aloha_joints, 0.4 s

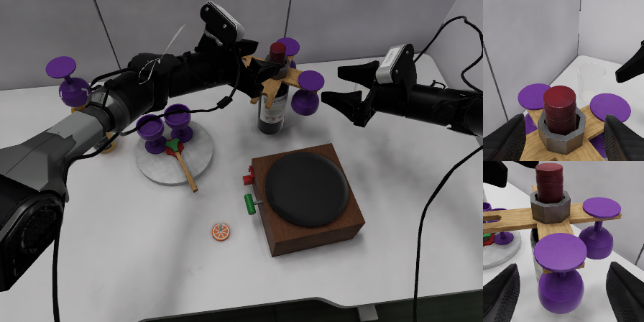R joints -13 111 -62 -87 -59 50, 455 -219 193, 58 77 -28, 80 -60 0, 62. L joints -30 124 -101 -86 28 99, 492 -86 237, 47 -81 -35, -87 -50 0, 56. Camera 17 1 694, 51 -5 -86, -10 -99 0
[-0.530, 2.160, -1.762, -1.496, 0.496, 1.721, 0.58, -0.224, 1.942, -1.083, -1.516, -1.024, 0.864, 0.64]

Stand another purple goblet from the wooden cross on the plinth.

[-0.539, 2.192, -1.813, -1.460, 0.488, 1.680, 0.57, -0.204, 1.952, -1.090, -1.497, -1.006, 0.861, 0.64]
